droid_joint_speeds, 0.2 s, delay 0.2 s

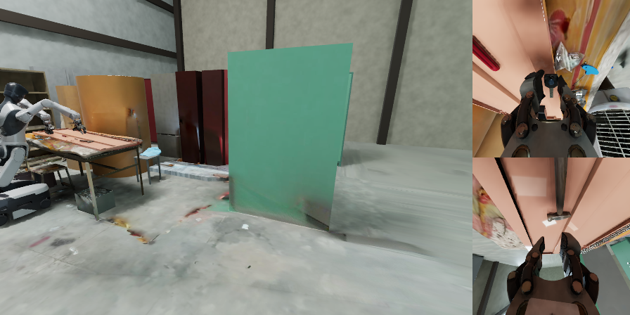R joints 50 -67 -116 -72 -42 -35 -18, 446 -599 136, 10 -30 -95, 99 3 10, 31. L joints 144 76 -138 -100 2 -28 -53, 391 97 95, 9 11 -99, -97 26 -6, 24. Camera -1482 -3700 657, 88 39 -28, 40 -92 0

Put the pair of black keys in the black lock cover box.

[0.00, 0.00, 0.00, 0.00, 0.00, 0.00, 0.00, 0.74, -0.03, -0.28, 0.12, 0.08, 0.32, -0.34, 0.17, 1.00]
